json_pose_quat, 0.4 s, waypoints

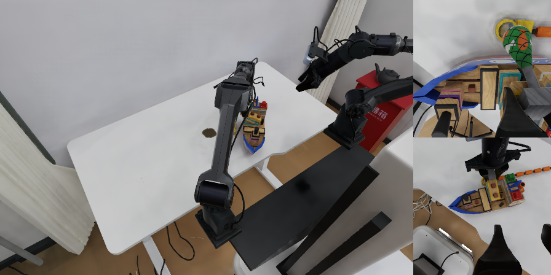R 163 -197 342, 47 31 -83, 55 -83 0, 49. L 307 -86 147, -8 -7 -99, 75 -67 -1, 31. Camera -257 508 932, 53 -37 -77, -57 -82 0
{"right": {"position": [0.163, -0.197, 0.342], "rotation": [0.084, -0.915, -0.276, -0.282], "gripper": 0.049}, "left": {"position": [0.307, -0.086, 0.147], "rotation": [0.016, 0.911, 0.409, -0.050], "gripper": 0.031}}

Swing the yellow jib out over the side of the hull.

{"right": {"rotation": [0.085, -0.915, -0.276, -0.283], "gripper": 0.050}, "left": {"position": [0.316, -0.079, 0.136], "rotation": [0.038, 0.913, 0.391, -0.111], "gripper": 0.000}}
